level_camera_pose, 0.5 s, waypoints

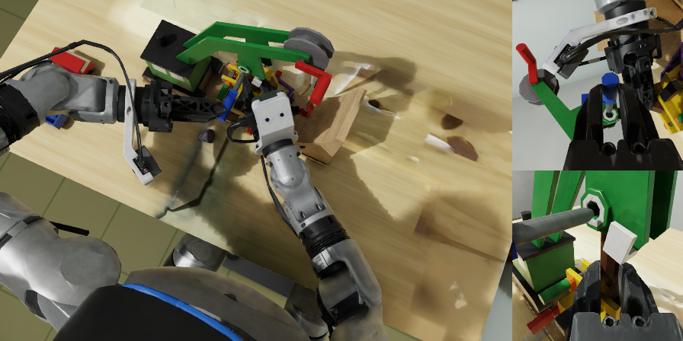R -7 587 277, -33 3 94, 94 -4 33, 15. L -55 532 200, 97 26 1, -26 96 10, 13. Camera 712, 0 98 21, 100 0 0
R498647319467503594594496533015 L486633300597526501474596510013

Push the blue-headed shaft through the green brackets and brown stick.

R498647319467503594594497533000 L486633302597526502474596511000
